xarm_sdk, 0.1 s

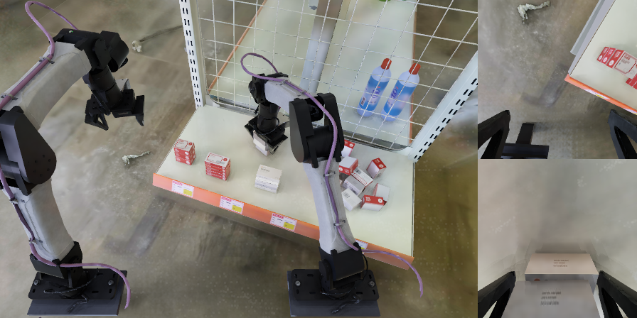R 443 -165 21, -1 0 -100, -73 -68 0, 75. L 360 225 204, 8 -2 -100, 15 -99 3, 89. Camera -196 -80 789, 60 0 -80, 0 -100 0
right.set_servo_cartesian([443.4, -165.2, 21.5, 179.7, 0.5, -47.2])
right.set_gripper_position(711)
left.set_servo_cartesian([359.8, 224.8, 203.7, 178.1, -4.1, 8.5])
left.set_gripper_position(846)

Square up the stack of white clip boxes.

right.set_servo_cartesian([442.3, -165.2, 21.8, 179.7, 0.5, -46.9])
right.set_gripper_position(452)
left.set_servo_cartesian([359.7, 224.6, 203.8, 178.1, -4.0, 8.5])
